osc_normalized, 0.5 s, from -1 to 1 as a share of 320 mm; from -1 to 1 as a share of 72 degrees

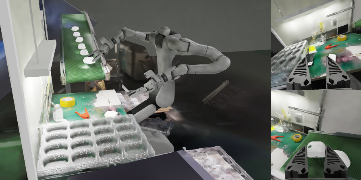R 486 -448 564, 84 7 -54, 20 -96 19, 85. L 359 259 451, 93 0 -38, -11 -95 -28, 84. Camera 883 1744 1064, -33 -88 -34, -94 35 0

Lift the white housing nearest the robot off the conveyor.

[0.002, 0.194, -0.029, -0.035, -0.119, 0.167, -0.35, 0.000, 0.000, 0.000, 0.000, 0.000, 0.000, -0.40]
